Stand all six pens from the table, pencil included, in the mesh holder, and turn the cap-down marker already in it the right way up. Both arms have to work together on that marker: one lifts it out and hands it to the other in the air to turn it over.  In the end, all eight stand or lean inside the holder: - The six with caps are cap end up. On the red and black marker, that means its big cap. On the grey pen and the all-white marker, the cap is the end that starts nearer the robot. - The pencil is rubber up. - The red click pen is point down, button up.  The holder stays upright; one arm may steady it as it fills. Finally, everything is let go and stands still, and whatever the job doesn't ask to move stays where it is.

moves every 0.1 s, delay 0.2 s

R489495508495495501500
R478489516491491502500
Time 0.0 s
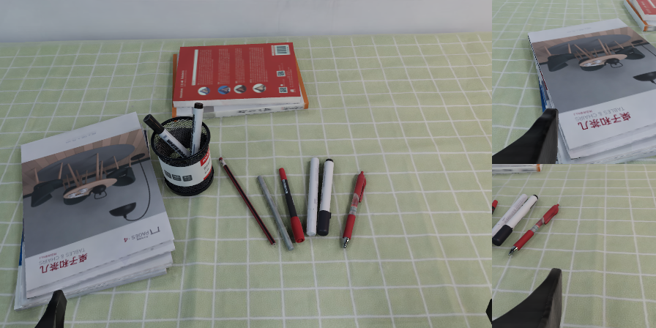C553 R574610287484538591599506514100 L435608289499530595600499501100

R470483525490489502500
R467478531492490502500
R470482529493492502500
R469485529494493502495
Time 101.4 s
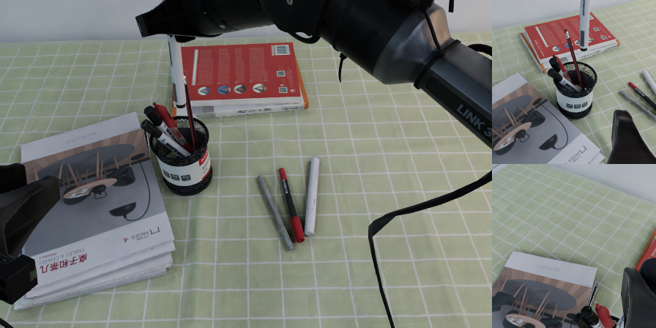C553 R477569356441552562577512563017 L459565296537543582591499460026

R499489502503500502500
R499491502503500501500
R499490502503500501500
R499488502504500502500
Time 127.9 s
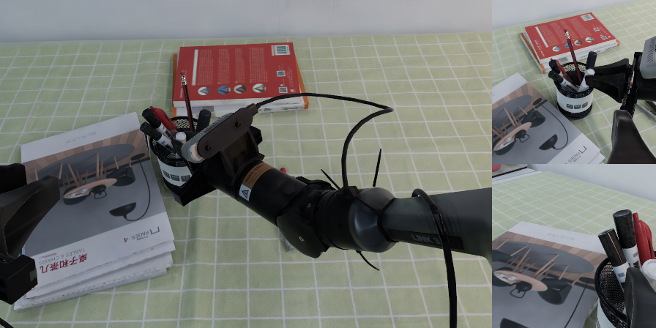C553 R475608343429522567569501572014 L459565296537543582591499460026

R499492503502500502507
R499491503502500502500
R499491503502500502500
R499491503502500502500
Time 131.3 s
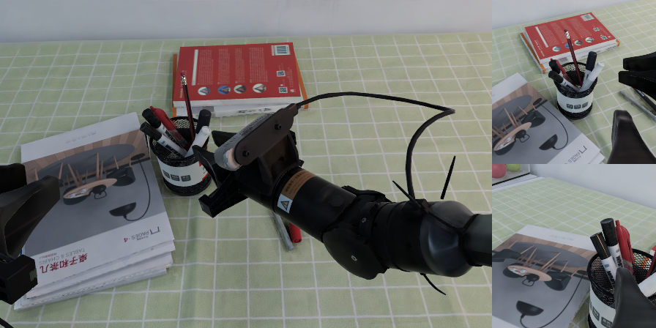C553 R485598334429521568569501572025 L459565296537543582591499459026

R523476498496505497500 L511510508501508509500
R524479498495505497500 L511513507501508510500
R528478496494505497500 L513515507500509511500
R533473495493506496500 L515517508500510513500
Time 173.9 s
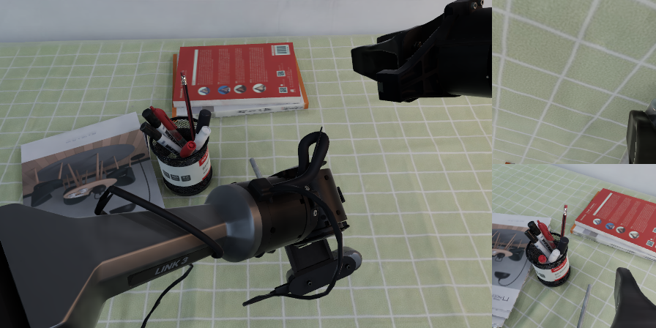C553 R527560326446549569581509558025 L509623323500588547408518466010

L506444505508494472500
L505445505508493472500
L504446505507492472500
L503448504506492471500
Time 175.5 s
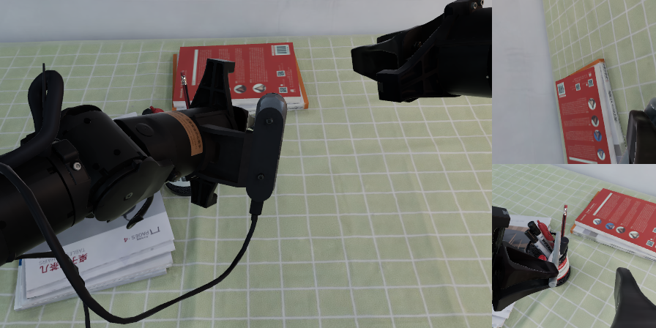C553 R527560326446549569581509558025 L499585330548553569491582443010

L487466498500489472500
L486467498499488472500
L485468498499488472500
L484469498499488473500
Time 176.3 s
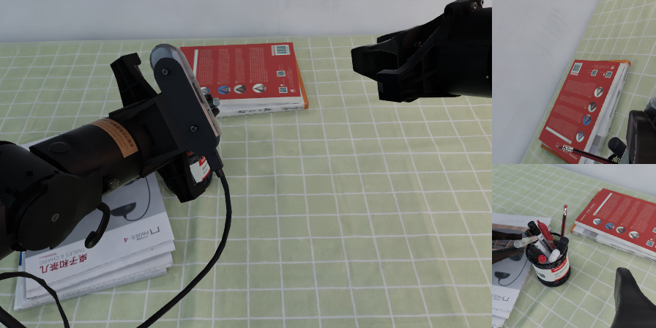C553 R527560326446549569581509558025 L488579330549538579544567441010

L481472496501488473500
L480471496501488473500
L479471496502488472500
L479470496503489473500
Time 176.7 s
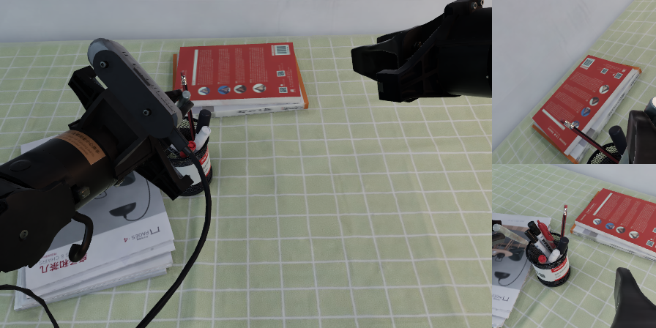C553 R527560326446549569581509558025 L480576330544529585570548447010

L486473497504493480500
L488473497505494483500
L490473496506495485500
L490473496506495486500
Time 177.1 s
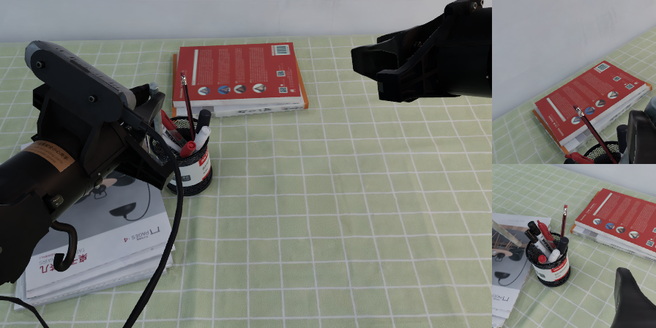C553 R527560326446549569581509558025 L474574330539523589585529455010

L491473496506495486500
L495475496506497490500
L498481497505499493500
L500485498504500496500
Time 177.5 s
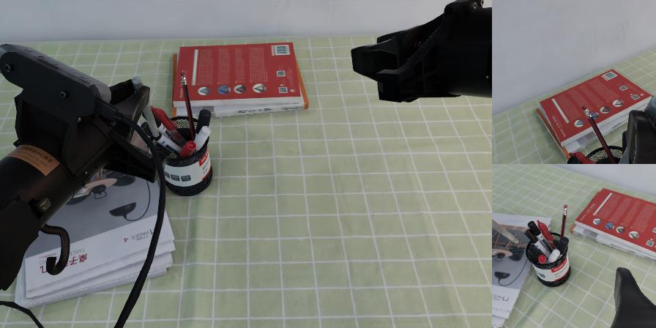C553 R527560326446549569581509558025 L471572330536518592590520461010

L501488498503500497500
L503489499503501499500
L503489499504501499500
L503488499504501499500
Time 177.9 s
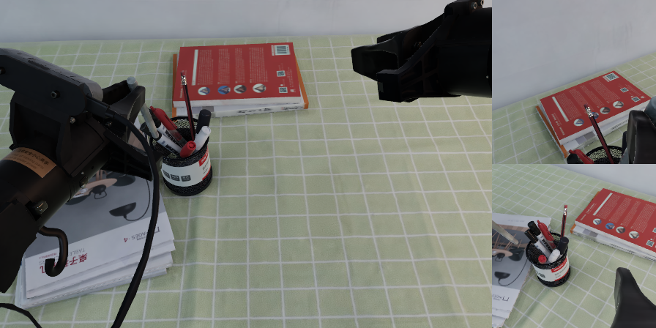C553 R527560326446549569581509558025 L470572330535518592591517462010

L503487499504501499500
L503486499504501499500
L503485499504501499500
L503485499504501499500
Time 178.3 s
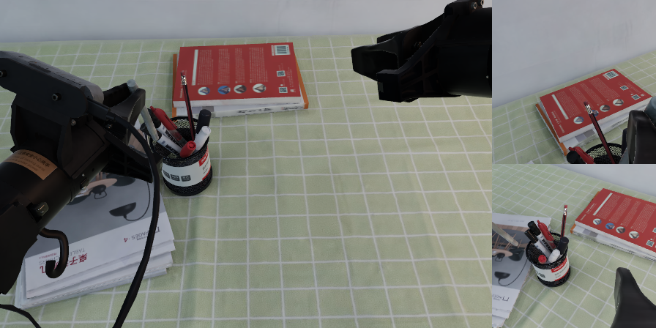C553 R527560326446549569581509558025 L470573330535519592591517462010

L503485499504501499500
L503485499504501499500
L504485499504501499500
L503486499504501499500
L503486499504501499500
L503486499504501499500
L503486499504501498500
L503486499504501498500
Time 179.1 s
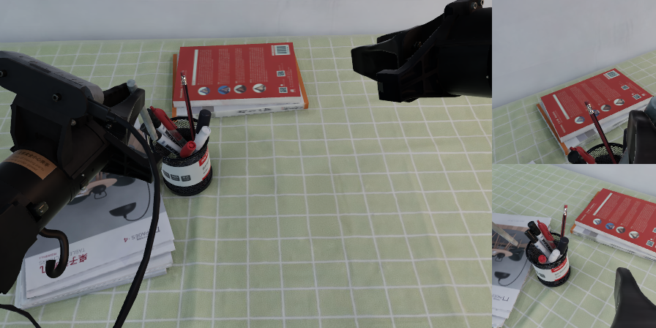C553 R527560326446549569581509558025 L470573330535519592591518462010

L503486499504501498500
L503486499504501499500
L503486499504501499500
L504495504504502500500
L505503508503502501500
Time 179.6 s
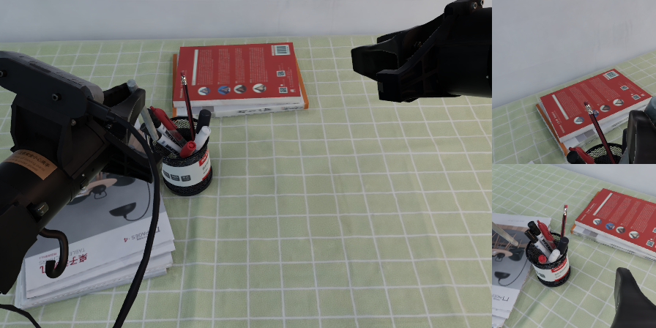C553 R527560326446549569581509558025 L470573330535519592591518462010

L505511512502504502500
L505516512501505503500
L504518512502505502500
L504519511503504501500
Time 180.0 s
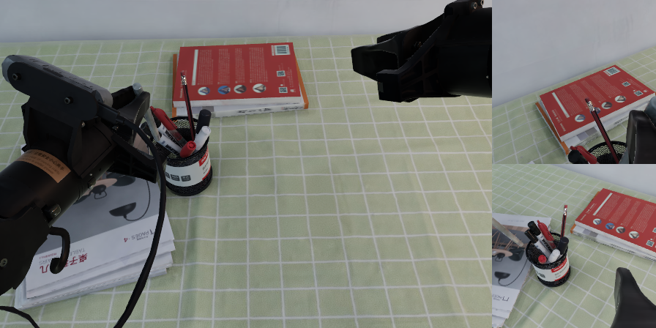C553 R527560326446549569581509558025 L470579333536520591589520460010

L502519510503502499500
L501518510503501498500
L501517510504501498500
L501516510504501499500
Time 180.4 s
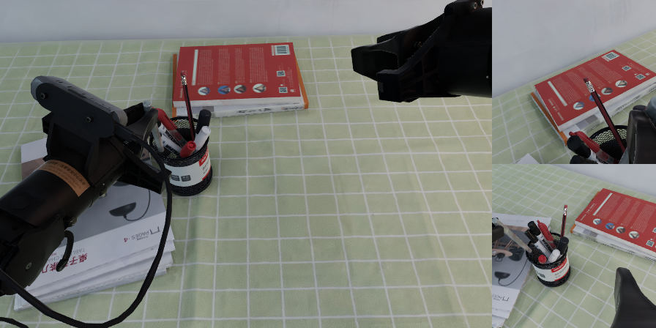C553 R527560326446549569581509558025 L470589337537522590588522458010

L502514510504502499500
L502513509504502500500
L502512509504502500500
L502512508504502500500
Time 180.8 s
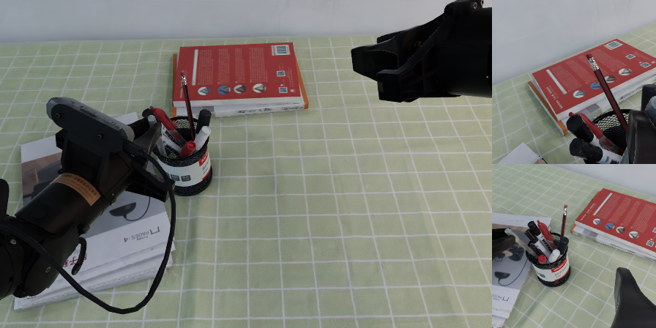C553 R527560326446549569581509558025 L469597340537522590589520458010

L502511508504501500500
L503511508504501500500
L503509508504502500500
L502509508504501499500
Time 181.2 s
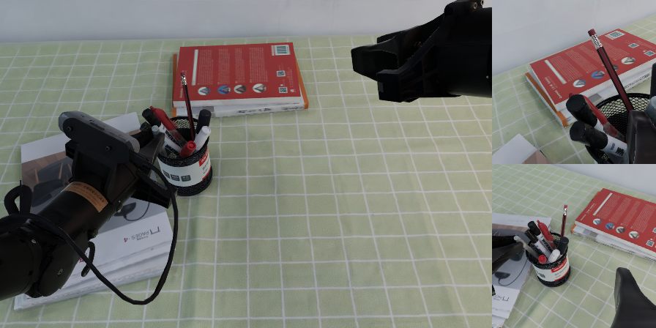C553 R527560326446549569581509558025 L469604342538522590588522458010

L502505505503501499500
L503498502503501499500
L503493501503501499500
L504492501503501500500
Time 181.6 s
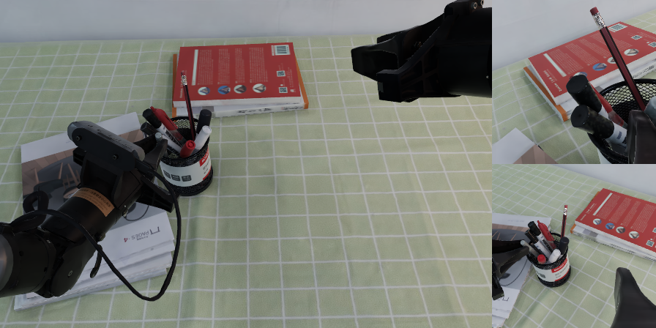C553 R527560326446549569581509558025 L468609344538521590588521458010

L504492501503501500514
L504492501503501500512
L504492501503501500507
L504492501503501499500
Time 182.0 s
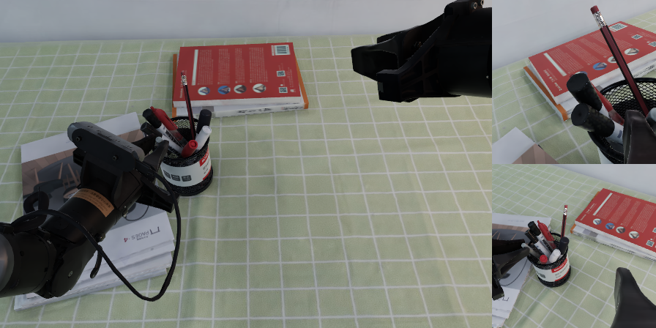C553 R527560326446549569581509558025 L468609344538521590588521458021

L504492501503501499500
L504492501503501499500
L501484495503501500500
L499476488503501500500
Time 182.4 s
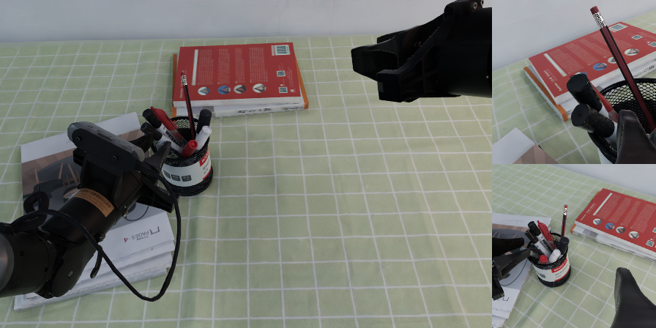C553 R527560326446549569581509558025 L468609344538521590588521458021

L496470483
L494470480
L491478473
L489486466
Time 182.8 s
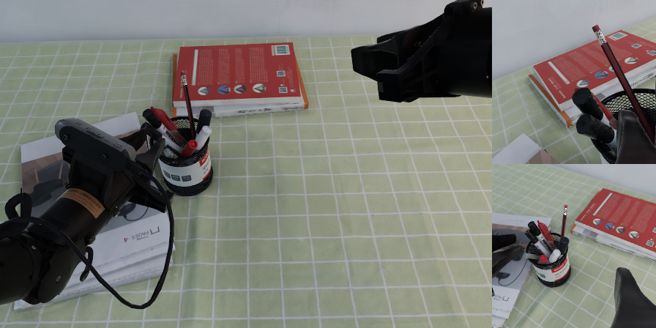C553 R527560326446549569581509558025 L466602340538519591588522459021

L489488462500501500519
L490486465500501500519
L493485470501501499510
L496488480
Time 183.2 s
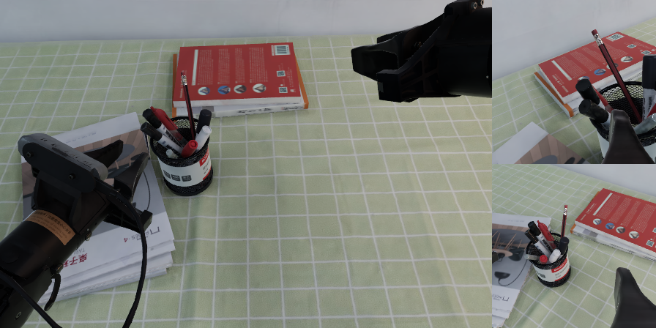C553 R527560326446549569581509558025 L462598329538519591588522459039

L497490484
L497490486
L497490486
L498491487500501500500
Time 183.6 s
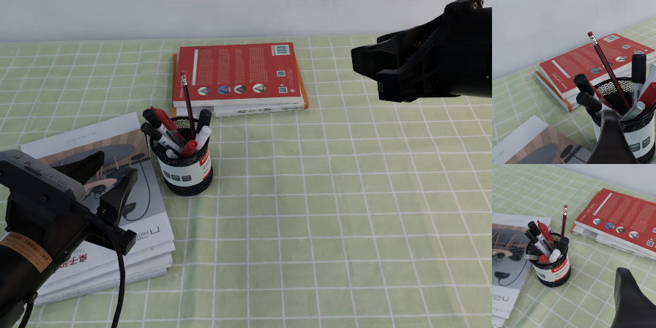C553 R527560326446549569581509558025 L460595323538519590588522458039

L498492489
L498493490
L498493491
L498492491
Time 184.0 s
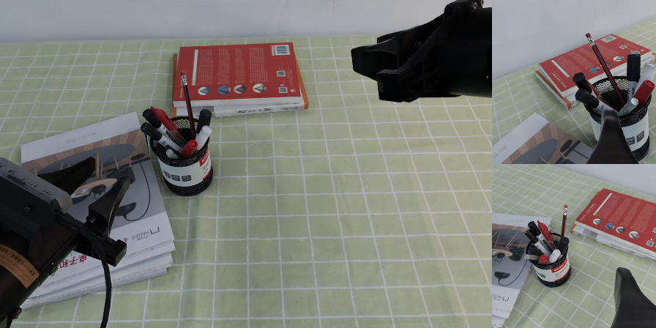C553 R527560326446549569581509558025 L459594319539519590588522458039

L499493492
L499494495
L500496497
L500496498
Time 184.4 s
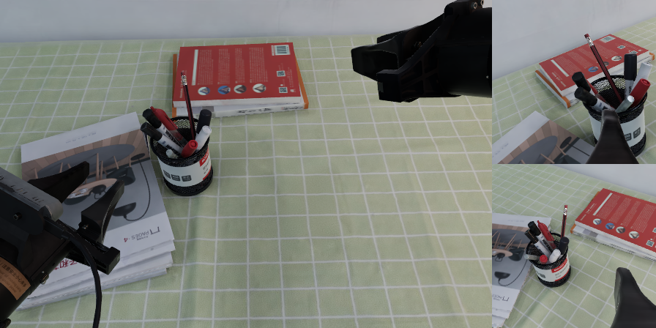C553 R527560326446549569581509558025 L459593317539519590588521457039

L500495499
L500495499
L500495499
L500495499
L500495499
L500495499
L500496500
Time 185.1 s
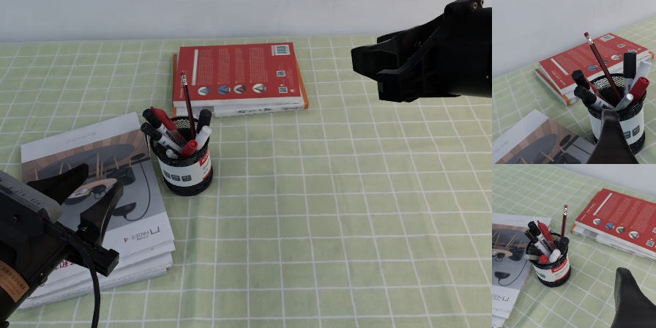C553 R527560326446549569581509558025 L458593317539519590588521457039

L500497500
L500498500
L500498501
L500498501
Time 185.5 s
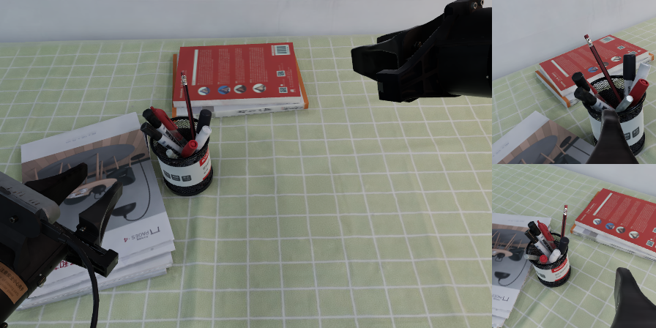C553 R527560326446549569581509558025 L458592316539519590588521457039

L501498501
L500498501
hold
L500498501
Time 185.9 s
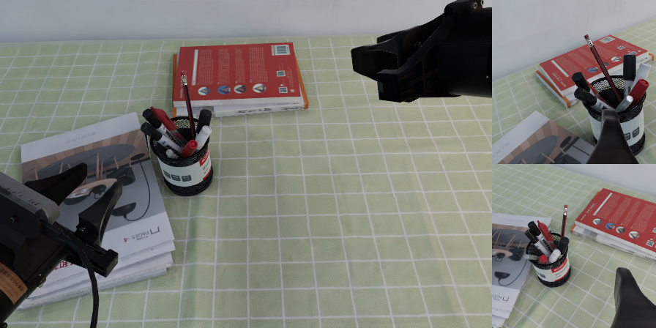C553 R527560326446549569581509558025 L458592316539519590588521458039

L501498501
L501498501
L500498501
L500498501
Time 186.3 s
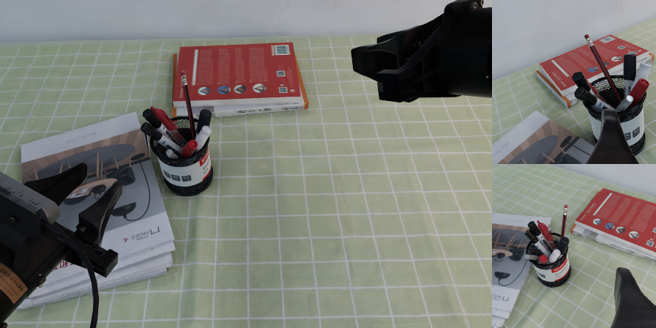C553 R527560326446549569581509558025 L458592316539519590588521458039

L500498501
L501498501
L500498501
L500498501
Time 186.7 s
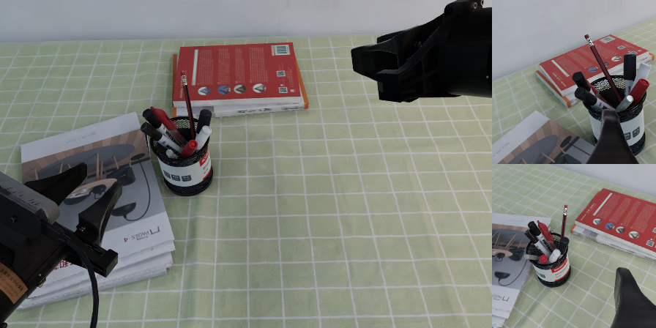C553 R527560326446549569581509558025 L458592316539519590588521458039

L500498501
L501498501
L501498501
L500498501
done
